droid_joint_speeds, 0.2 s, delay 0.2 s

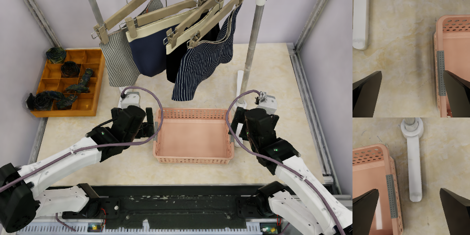R joints 24 45 32 -24 24 26, 255 -248 140, 82 -6 -57, -18 -97 -15, 86. L joints -44 67 42 -19 -30 -29, 271 136 133, 79 -9 -61, -7 -100 6, 86. Camera -159 -28 955, 48 3 -87, 0 -100 -4

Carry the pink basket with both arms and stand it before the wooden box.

[0.05, -0.03, -0.02, -0.01, -0.08, 0.04, 0.00, -0.05, 0.10, 0.10, -0.14, 0.05, -0.11, 0.00]
